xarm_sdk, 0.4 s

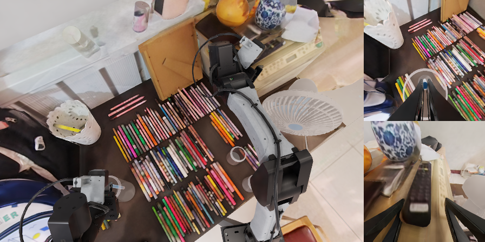R 542 -293 256, 52 -79 -33, -83 -56 3, 70. L 212 205 199, 67 -8 -74, -12 -99 -1, 9. Camera 144 -2 793, 38 -5 -93, -14 -99 0
right.set_servo_cartesian([541.7, -292.6, 256.3, 175.5, -70.7, -51.6])
right.set_gripper_position(607)
left.set_servo_cartesian([211.9, 204.8, 199.1, -179.1, -42.5, -7.8])
left.set_gripper_position(79)

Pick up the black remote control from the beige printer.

right.set_servo_cartesian([545.6, -293.2, 258.2, 181.1, -71.6, -57.5])
right.set_gripper_position(594)
left.set_servo_cartesian([211.9, 204.9, 199.1, -179.1, -42.5, -7.8])
left.set_gripper_position(28)
